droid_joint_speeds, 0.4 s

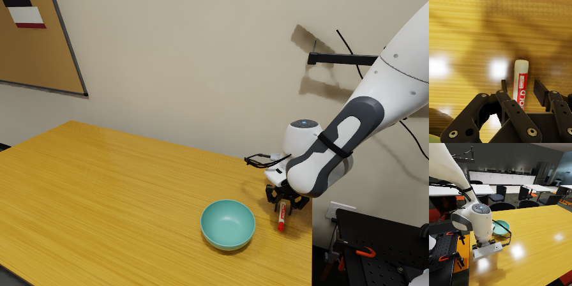R joints 7 14 -25 -150 17 162 -126, 394 -161 17, -1 -1 -100, -100 -1 1, 46. Camera 448 391 612, 29 -79 -53, -94 -34 0

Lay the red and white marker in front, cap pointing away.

[-0.08, 0.00, 0.07, 0.00, -0.03, 0.00, 0.01, 0.93]
